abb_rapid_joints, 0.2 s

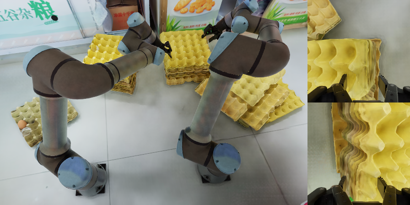R joints 60 -54 73 -108 -57 -26, 757 -415 154, 25 49 -84, -1 86 50, 62. L joints 52 -59 84 -136 -113 -42, 610 -132 159, 0 -50 -87, -1 87 -50, 62. Camera -143 -6 962, 50 -3 -87, -9 -100 -1
T_ROB_R: MoveAbsJ [60.4,-54.4,73.2,-108.0,-57.3,-25.8], vmax, fine, tool0;
T_ROB_R: g_MoveTo 62.1;
T_ROB_L: MoveAbsJ [52.4,-58.9,84.4,-136.0,-113.5,-42.0], vmax, fine, tool0;
T_ROB_L: g_MoveTo 62.2;

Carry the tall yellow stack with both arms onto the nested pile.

T_ROB_R: MoveAbsJ [60.8,-54.0,73.4,-108.9,-57.3,-25.3], vmax, fine, tool0;
T_ROB_R: g_MoveTo 62.0;
T_ROB_L: MoveAbsJ [52.2,-58.4,84.7,-136.8,-113.4,-42.2], vmax, fine, tool0;
T_ROB_L: g_MoveTo 62.4;
